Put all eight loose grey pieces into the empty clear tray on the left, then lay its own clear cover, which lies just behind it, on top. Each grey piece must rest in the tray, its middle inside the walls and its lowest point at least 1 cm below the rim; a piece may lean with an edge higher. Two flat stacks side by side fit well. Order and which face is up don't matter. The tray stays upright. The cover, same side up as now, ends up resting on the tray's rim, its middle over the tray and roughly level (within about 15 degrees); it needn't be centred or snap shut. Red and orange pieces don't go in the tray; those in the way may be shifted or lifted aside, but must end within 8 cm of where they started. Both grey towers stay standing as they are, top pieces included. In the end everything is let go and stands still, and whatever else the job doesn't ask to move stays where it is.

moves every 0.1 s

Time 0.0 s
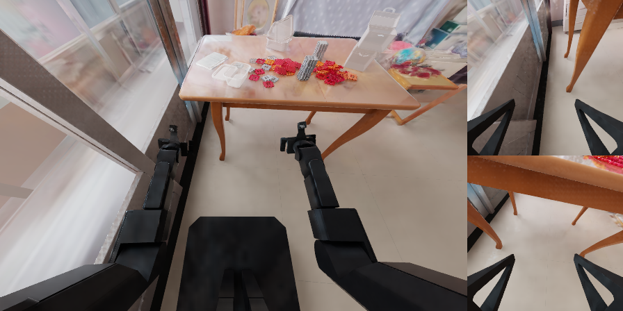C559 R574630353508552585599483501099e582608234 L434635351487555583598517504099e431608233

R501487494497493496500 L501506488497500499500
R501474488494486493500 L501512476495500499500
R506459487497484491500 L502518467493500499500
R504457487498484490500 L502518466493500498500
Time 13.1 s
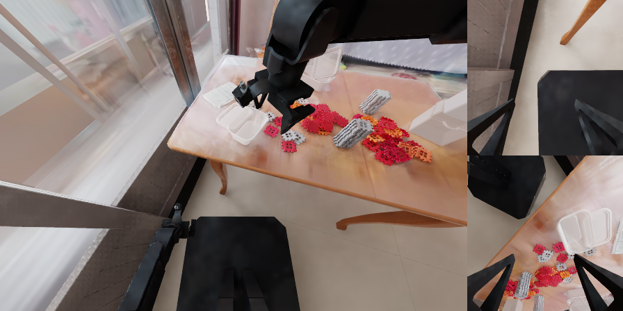C559 R524560313500600500450500587099e597492302 L441681260500595530600500499099e433594180

B520492506
B520492506
B519492506
B519492506
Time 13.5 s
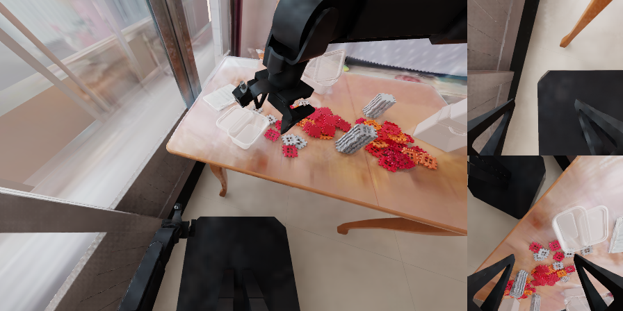C560 R525563315500600500451500587099e598495304 L442684262500595530600500499099e434597182

B519492505
B519492505
B520493505
B520493506
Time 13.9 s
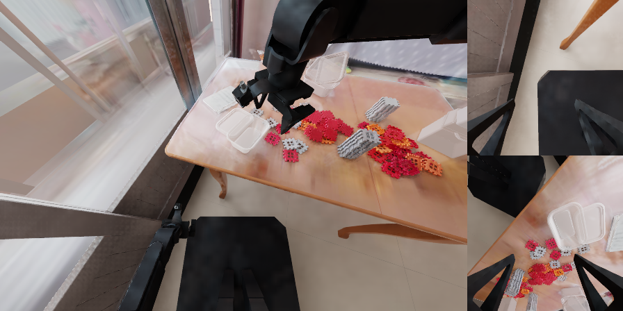C560 R523564311500600500449500586099e596496301 L440685257500595530600500500099e434598176

B520493506
B520492506
B519492506
B519492506
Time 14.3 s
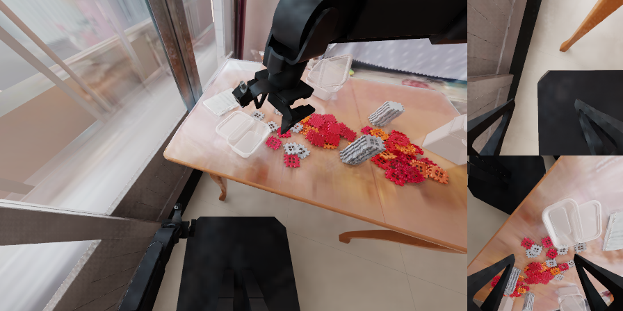C560 R524561314500600500451500587099e596493302 L440682261500595530600500499099e433595180

B519492506
B520492505
B520492505
B520492506
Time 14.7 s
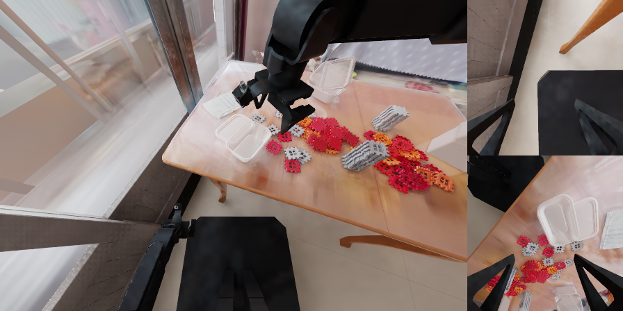C560 R523561311500600500450500587099e595493300 L439682257500595530600500500099e432595177

B520492506
B519492506
B519492506
B514494504
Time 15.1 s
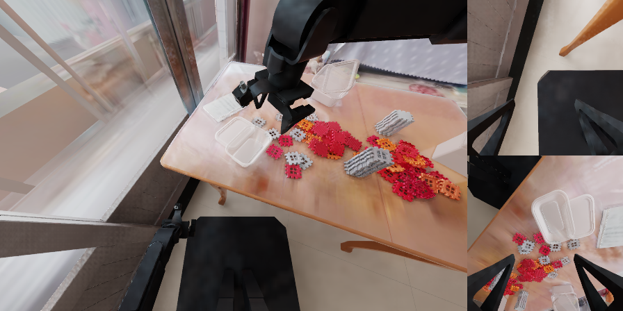C560 R526561313500600500451500587099e598493302 L442682261500595530600500499099e434595180

B510496502
B506497501
hold
hold
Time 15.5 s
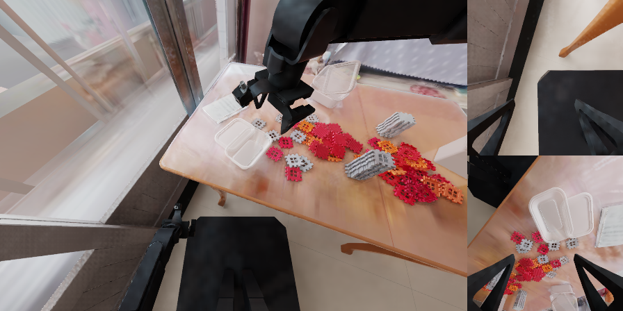C560 R523561312500600500451500587099e596493300 L439681259500595530600500498099e431594179

hold
hold
R501508512500498500476
R502517524500495500476
R502522531500497500488e487506508
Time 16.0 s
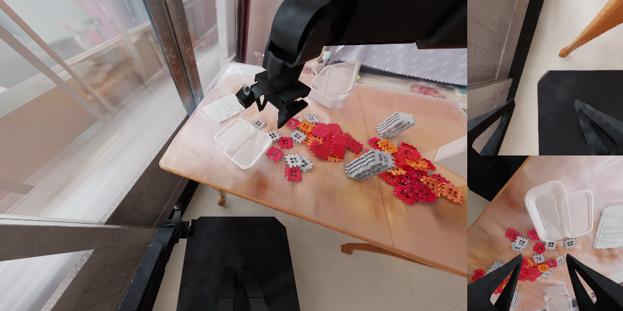C560 R525563315500600500447500585073e595495301 L439681259500595530600500498099e431594179

R500522531500497500500e485505508
R504519534502496498500
R502518533501497500500
R501523531499497500500
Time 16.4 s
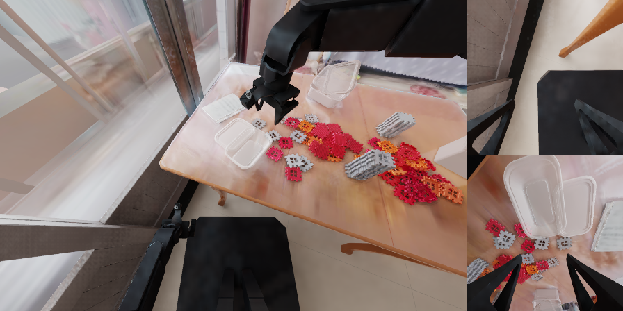C560 R527573328502600500440501580074e590500305 L439681259500595530600500498099e431594179

R499520533500497501500
R497518532501497502500
R499519531500497502500
R499520531500497501500
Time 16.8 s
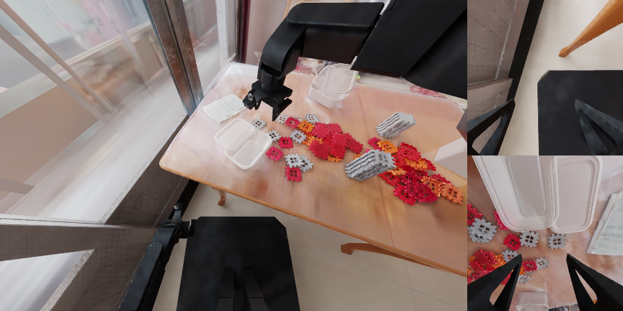C560 R528582340502600501433501574074e586512308 L439681259500595530600500498099e431594179

R497519531500498502500
R496523524499498503500
R495525518498498503500e486515504
R496520512499497502500
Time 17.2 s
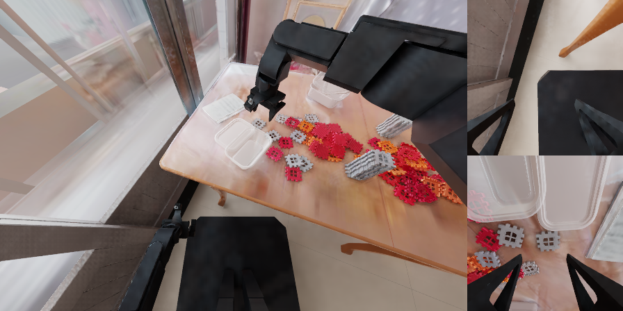C560 R529592349501600500429501571074e581522310 L439681259500595530600500498099e431594179

R496513509501496501500
R496507504e493494502
R494509496e493490502
R502509499501497497500
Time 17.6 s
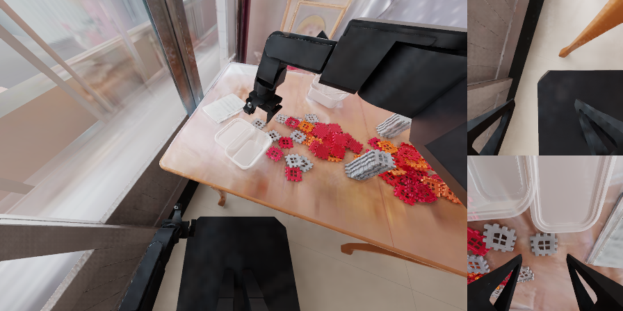C560 R528597351499600500428500570074e578521311 L439681259500595530600500498099e431594179

R500507501501497498500
R499507500500497499500
R497507499500497500500e491486502
R499507499e491483502
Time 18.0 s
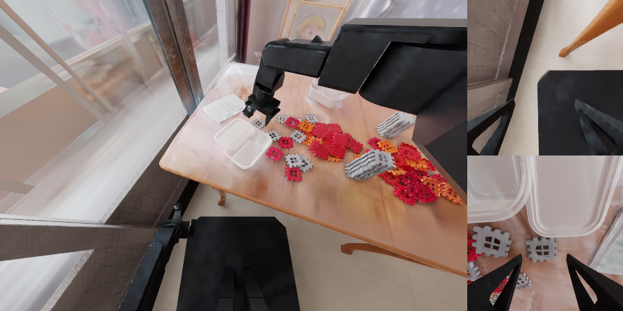C560 R528600351499600500427499568074e576520311 L439681259500595530600500498099e431594179

R503504500501497497500
R498504499501497499500
R498503499501497499500
R498501498e496494501
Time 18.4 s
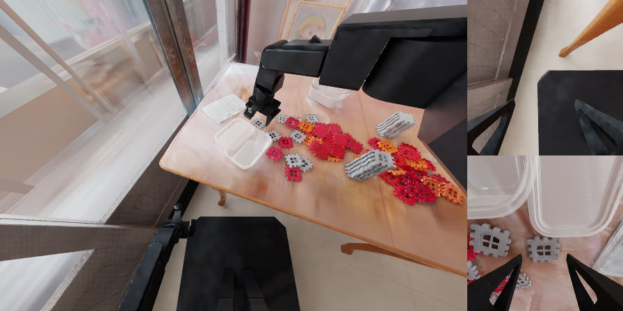C560 R528602351500600500426500567074e575517311 L439681259500595530600500498099e431594179

R498501498e496494501
R498498498
R496496499
R497497499
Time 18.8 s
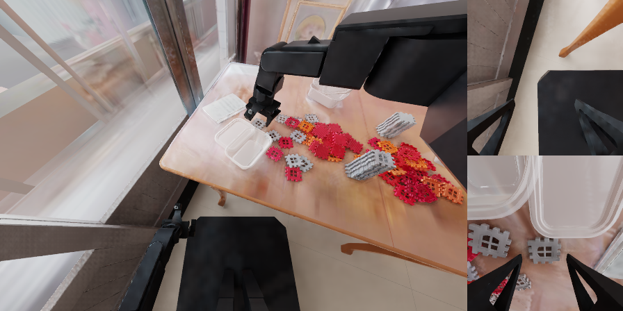C560 R528602351500600500425500567074e574516312 L439681259500595530600500498099e431594179

R497498499
R499498500
hold
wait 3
R500504500
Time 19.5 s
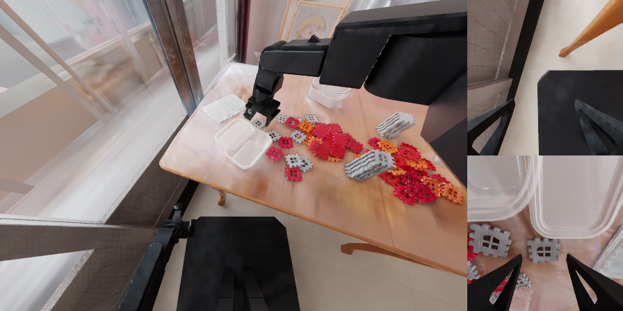C560 R528602351500600501425500566074e574516312 L439681259500595530600500498099e431594179

R500508500
R500510499
R502510499e493498501
R503511499e493497501
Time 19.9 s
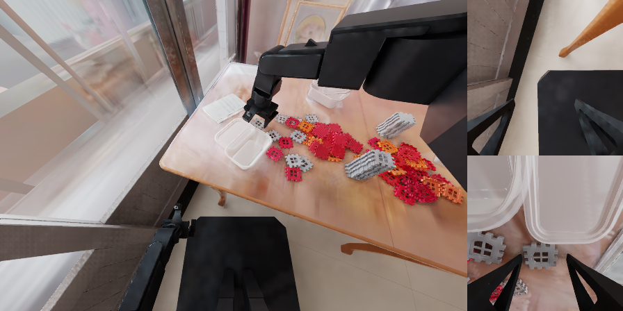C560 R526604351499600501424499565074e573516312 L439681259500595530600500498099e431594179

R505507499
R500500500500500500500 B500500500
R500500500
hold
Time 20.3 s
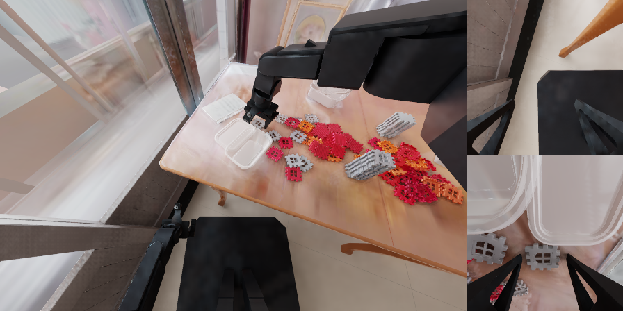C560 R527604350500600500424500565074e572516312 L439681259500595530600500498099e431594179

hold
hold
hold
hold
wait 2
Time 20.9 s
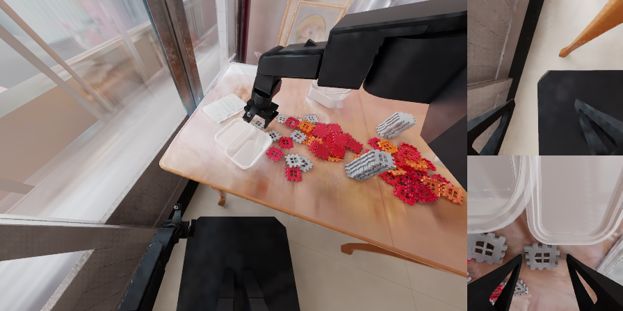C560 R527604351500600501424499565074e572516312 L439681259500595530600500498099e431594179

hold
hold
hold
hold
hold
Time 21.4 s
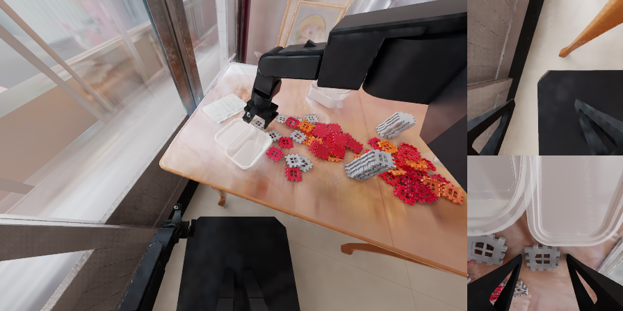C560 R527605350499600500424499565074e572516312 L439681259500595530600500498099e431594179

R501500501500500500471
R501500500500500500471
R501500500500500500483
R500500499500500500494
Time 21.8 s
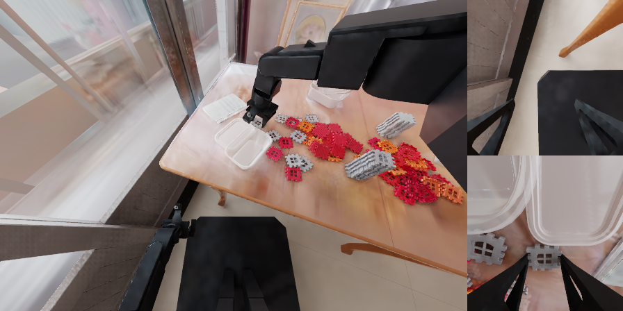C560 R527605351500600501424499565052e572516312 L439681259500595530600500498099e431594179

R500500500500500500494
R500500499500500500494
R500483499500500500504
R500466499
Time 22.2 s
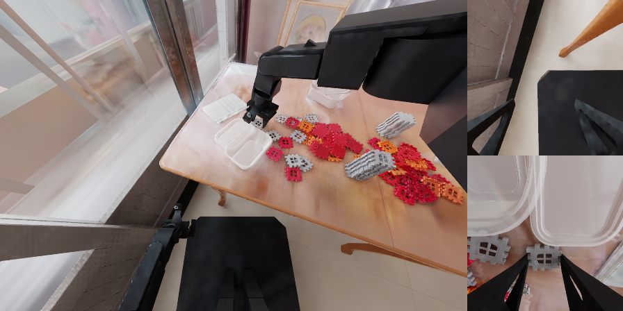C560 R527603349501600499424501565052e572514312 L439681259500595530600500498099e431594179

R497452503
R499446507e501455495
R502467504e499468496
R508487503502499497500
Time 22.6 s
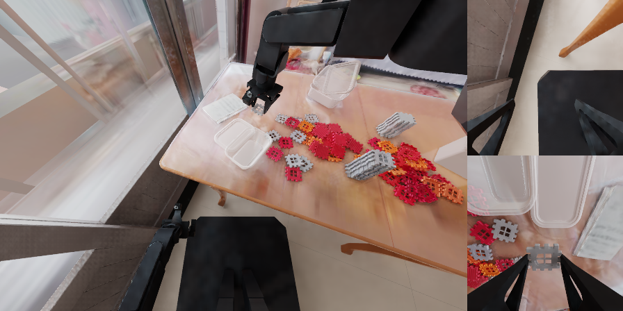C560 R525587351498600501424498565052e573503311 L439681259500595530600500498099e431594179

R504502497
R504503497
R503502498
R503502498
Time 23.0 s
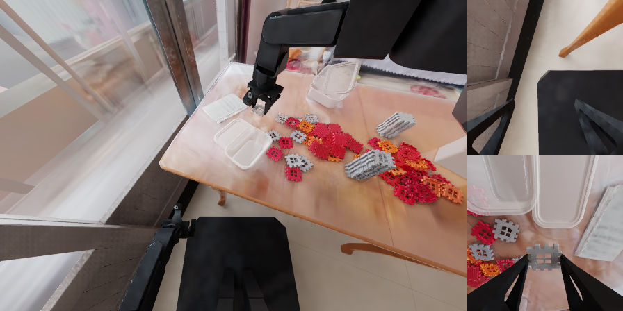C560 R526587351499600501424499565052e573503311 L439681259500595530600500498099e431594179

R502501498
hold
hold
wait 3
R496499487
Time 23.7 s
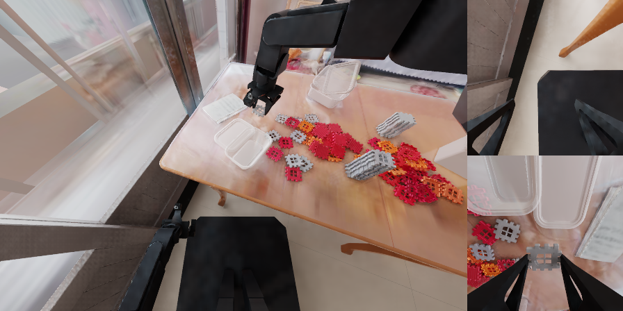C560 R526588350499600500424499565052e573503311 L439681259500595530600500498099e431594179

R490499473
R485499465
R484499464499497500500e497485498
R487499464500497499490e494482498
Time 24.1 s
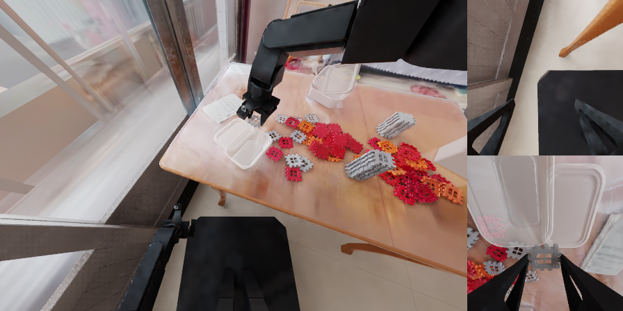C560 R521589338498600499425499566052e575502310 L439681259500595530600500498099e431594179

R488494468501497498504
R484495464500497500500
R485497464
R485497463500496499500
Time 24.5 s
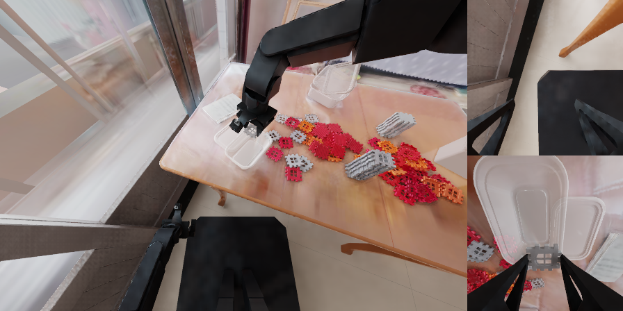C560 R516588324499600500425499566052e574497309 L439681259500595530600500498099e431594179

R485497463500496499500e495500501
R482497462500497500500e494504502
R479498460498497502490
R483510468498496501490
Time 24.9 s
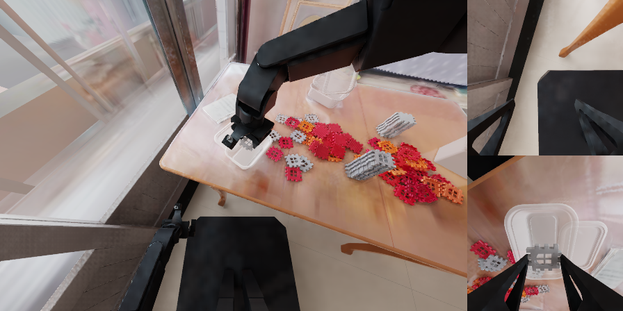C560 R512589312500600501425500566052e573498309 L439681259500595530600500498099e431594179

R486519478499496500504
R491519486e495525506
R495517492e499524504
R493514497
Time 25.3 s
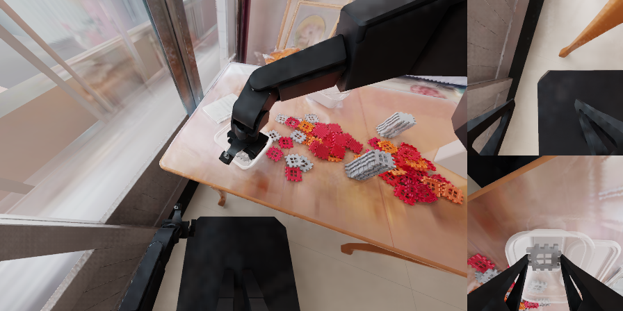C560 R510597306502600499423502564052e571506311 L439681259500595530600500498099e431594179

R493510501
R494504503501500502490
R494504504501501501504
R494505504
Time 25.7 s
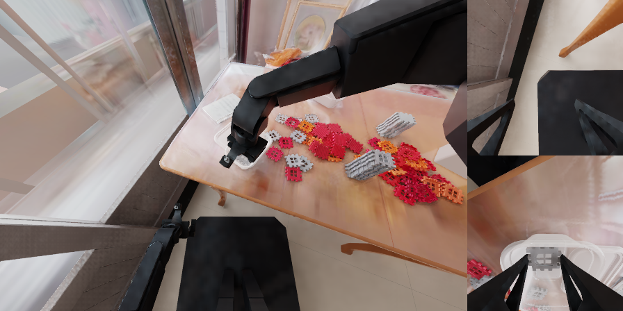C560 R510600306501600499423502564052e571509312 L439681259500595530600500498099e431594179

R495507504e501514501
R495507504e502515501
R493506503
R495504506
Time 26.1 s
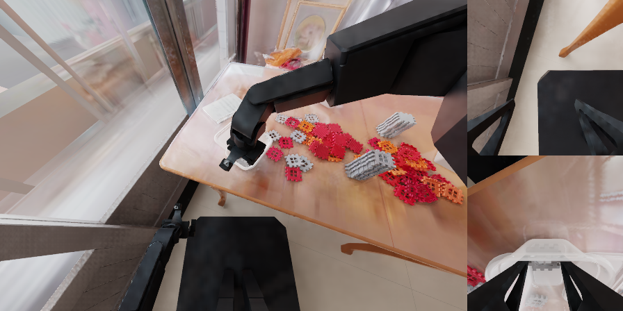C560 R510603305502600498423502563052e571514312 L439681259500595530600500498099e431594179

R495501506502500502490
R495499505
R496497504501501501504
R496498504
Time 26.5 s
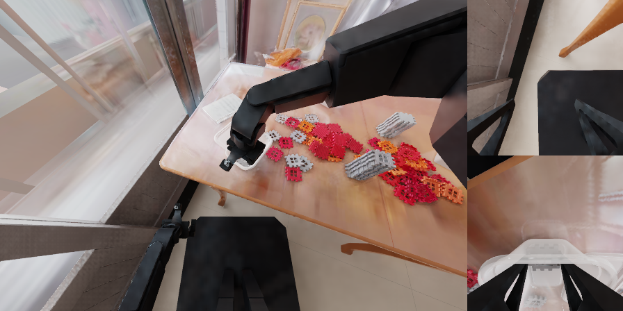C560 R509604306502600500422502563052e571514312 L439681259500595530600500498099e431594179

R496498504
R496498504
R496498503
R497498501
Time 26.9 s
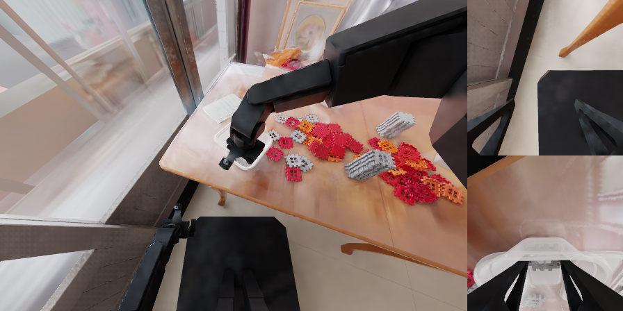C560 R509604307501600500423501563052e571514312 L439681259500595530600500498099e431594179

R498499500
hold
hold
R499499500500500500514
R500499500500500500510
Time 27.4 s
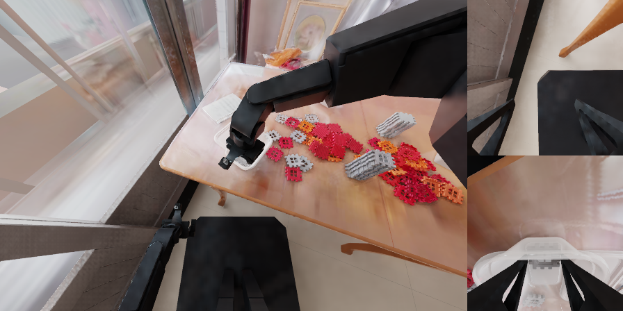C560 R509603307501600500423500564059e571514312 L439681259500595530600500498099e431594179

R500499500500500500506
hold
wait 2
R500492501
R499484501
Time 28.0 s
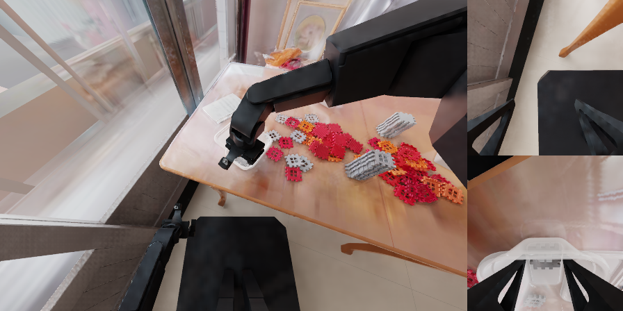C560 R509603306501600499423501564062e571514312 L439681259500595530600500498099e431594179

R499462503
R498445504
R509459514502502501513
R523483521501507499513
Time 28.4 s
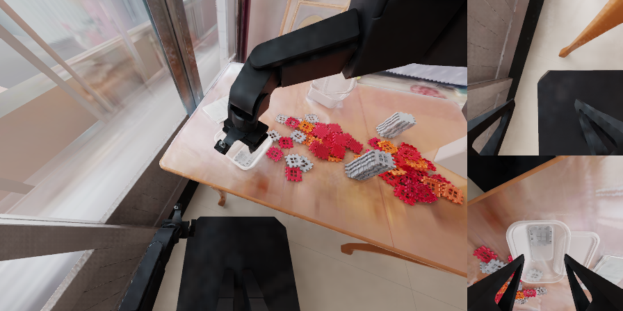C560 R508587309500600501423500564067e572501310 L439681259500595530600500498099e431594179

R533499523499510498508
R534499526499511497500e525499494
R533498528500511497500
R531498528499512498500
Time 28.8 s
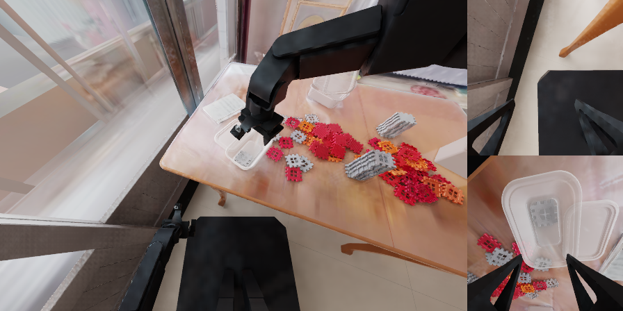C560 R521587318503600498434503575074e582501308 L439681259500595530600500498099e431594179

R531500528499512498500
R532501529500512497500
R532501529500512497500
R530509525499512497500
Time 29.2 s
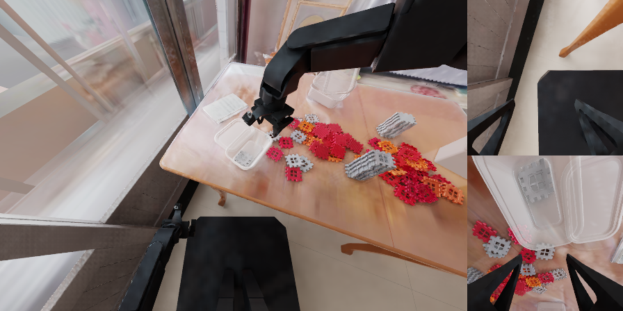C560 R531588328505600496445506583074e587502306 L439681259500595530600500498099e431594179

R526515521500513497500
R523519515499511497500e509517500
R518517506498507497500e508516500
R509515502498506500500
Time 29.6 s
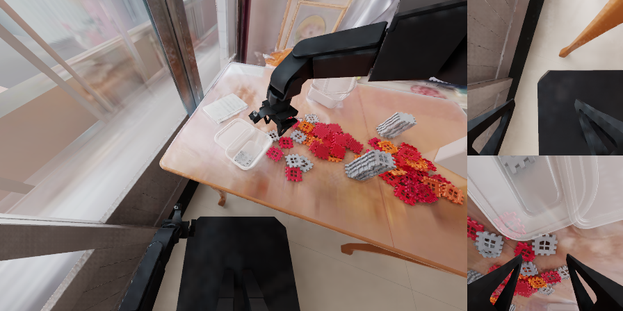C560 R538594333508600494455509589074e589507306 L439681259500595530600500498099e431594179

R503511501500504500500
R503511501500504500500
R503512498
R504510499499502499500
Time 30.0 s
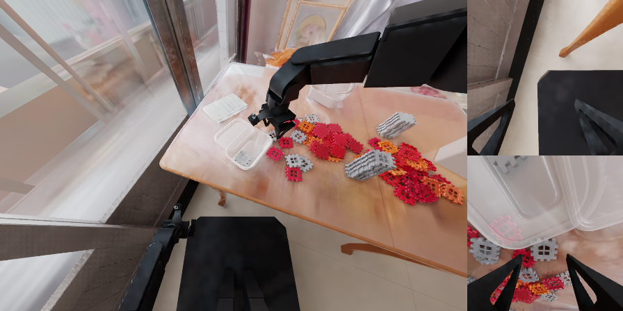C560 R538598332507600493459509591074e589509307 L439681259500595530600500498099e431594179

R504508501
R504509500500502499500
R504510500e503510500
R504509499
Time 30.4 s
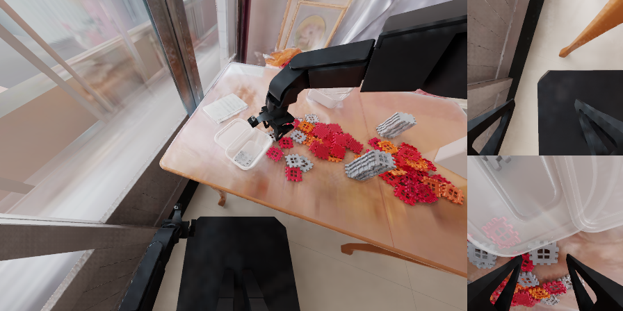C560 R538601332507599493461510592074e589512307 L439681259500595530600500498099e431594179

R503505500
R504500502
R504499502
R504499502
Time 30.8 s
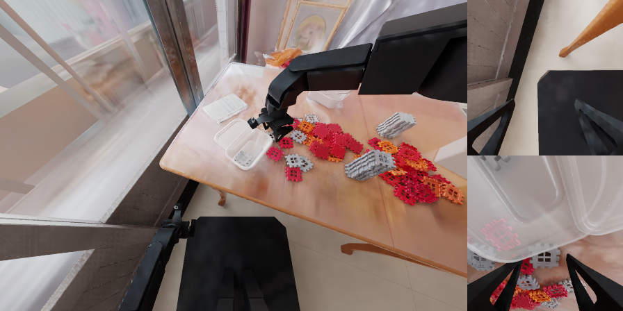C560 R538602332507599492461510592074e589513307 L439681259500595530600500498099e431594179

R503499502
R502499501
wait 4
R500502500
R500504500
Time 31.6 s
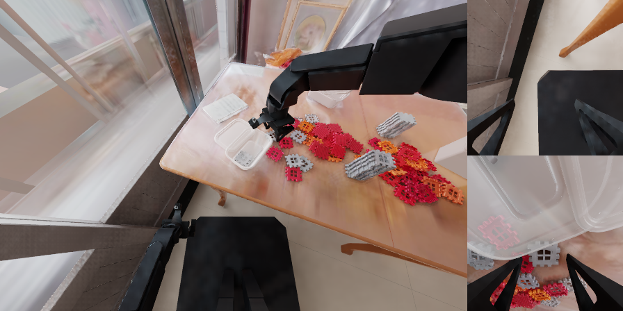C560 R539602333508599493461509592074e590513307 L439681259500595530600500498099e431594179

R500505499
R500506498
R500506498
R499505499
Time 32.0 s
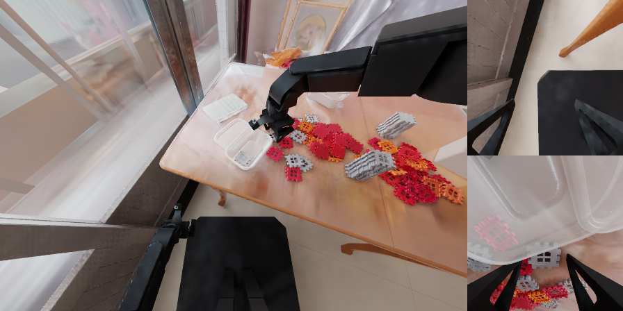C560 R539603333508599493461509592074e590514307 L439681259500595530600500498099e431594179

R499504499500501500472
R499503498499501500472
R499502497499500500484
R499502498499500500493
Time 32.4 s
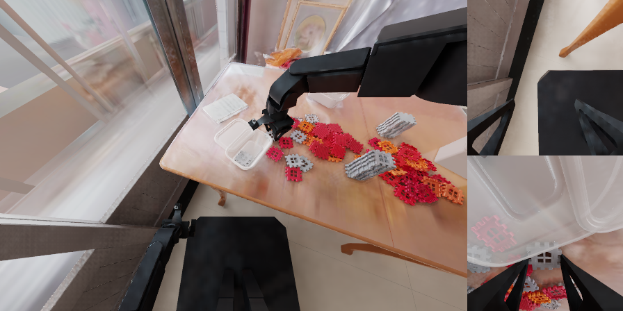C560 R539603333508600494462509592052e590514307 L439681259500595530600500498099e431594179

R498502497499500500493
R498502498499500500493
R499485497499497501490
R499468498500494501490
R498455501502487503504
R498451504504482504500
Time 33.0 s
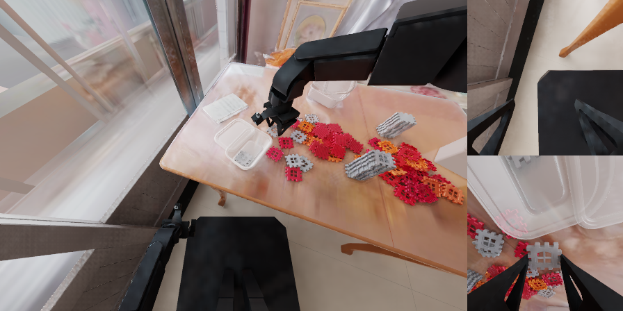C560 R540595332507599493453510588052e591509306 L439681259500595530600500498099e431594179

R498471502503489502500
R498488500501497501500
R499497499500499500490
R499498499500499500504
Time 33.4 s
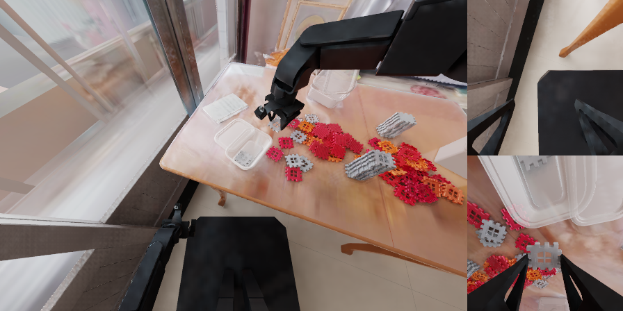C560 R539588333506600496445507583052e592505305 L439681259500595530600500498099e431594179

R499497499
R499497499
R499498499
R499498499500500500490
R499498499
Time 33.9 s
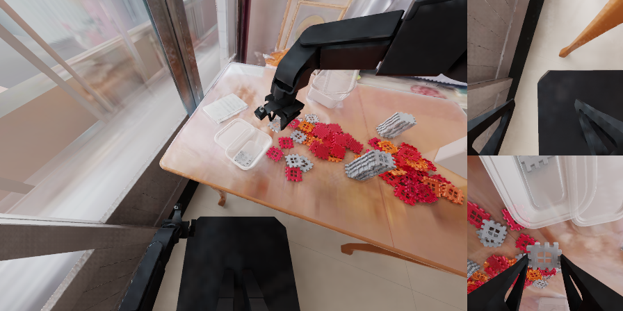C560 R539588333506600496445507583052e592505305 L439681259500595530600500498099e431594179

R499498500500500501504
hold
hold
R501500500500500500490
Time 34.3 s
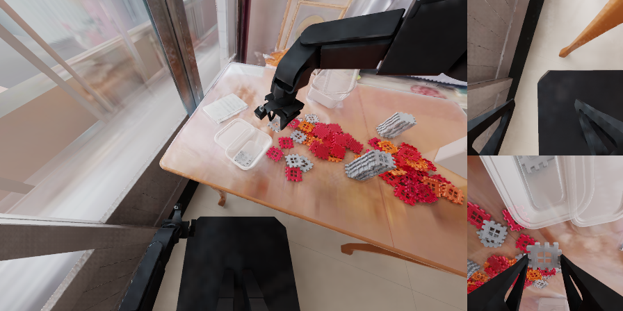C560 R539588333505600496445507583052e592505305 L439681259500595530600500498099e431594179

R488500491501495501490
R476500483501491502504
R467499476501487502500
R476501484501490501500
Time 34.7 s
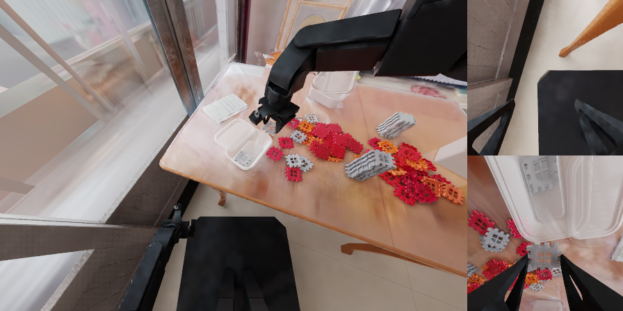C560 R532587328504600498437504578052e590505305 L439681259500595530600500498099e431594179

R474502483501490501490
R472503482501489502490
R464504475500486502504
R470514479500487503500
